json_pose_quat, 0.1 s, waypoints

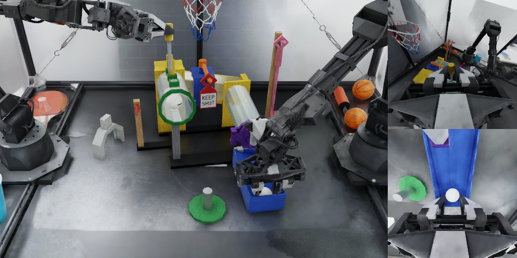R -152 -150 44, 12 3 -99, 15 -99 -1, 38. L 45 78 371, 38 -86 -33, -87 -46 20, 16. Camera -830 7 729, 81 1 -59, 1 -100 0
{"right": {"position": [-0.152, -0.150, 0.044], "rotation": [0.008, -0.995, -0.073, -0.060], "gripper": 0.038}, "left": {"position": [0.045, 0.078, 0.371], "rotation": [0.365, 0.726, -0.371, 0.448], "gripper": 0.016}}

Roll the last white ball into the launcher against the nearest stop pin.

{"right": {"rotation": [0.007, -0.995, -0.072, -0.062], "gripper": 0.031}, "left": {"position": [0.046, 0.073, 0.370], "rotation": [0.366, 0.719, -0.377, 0.455], "gripper": 0.000}}
